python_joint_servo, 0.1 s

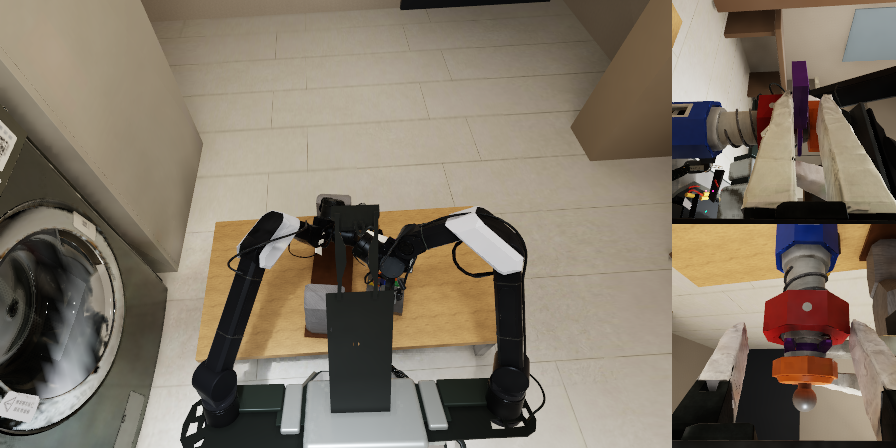R joints 64 101 -72 33 -59 -118, 297 -102 529, 52 -15 -84, 20 98 -4, 59. L joints -35 125 -89 -17 -68 -41, 353 -85 535, -24 -97 1, -4 2 100, 17. Camera -189 39 1439, 56 1 -83, -3 -100 -3
right.servo_j([1.122, 1.758, -1.257, 0.580, -1.036, -2.055])
right.gripper.move(0.059)
left.servo_j([-0.618, 2.185, -1.561, -0.300, -1.191, -0.723])
left.gripper.move(0.017)

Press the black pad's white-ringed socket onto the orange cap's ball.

right.servo_j([1.169, 1.752, -1.301, 0.670, -1.048, -2.002])
right.gripper.move(0.060)
left.servo_j([-0.603, 2.175, -1.549, -0.298, -1.191, -0.725])
left.gripper.move(0.016)
